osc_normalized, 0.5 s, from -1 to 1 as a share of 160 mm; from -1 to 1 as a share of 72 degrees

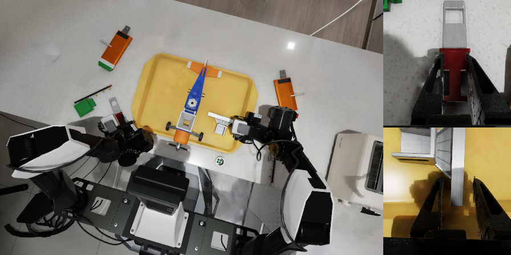R 404 -158 26, 21 64 -74, 96 -1 27, 30. L 296 255 11, 63 54 -56, 65 -76 0, 22. Camera 275 -35 810, 8 3 -100, 29 -96 -1

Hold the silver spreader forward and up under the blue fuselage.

[0.007, 0.010, -0.005, 0.001, -0.002, 0.000, 1.00, 0.000, 0.000, 0.000, 0.000, 0.000, 0.000, 1.00]
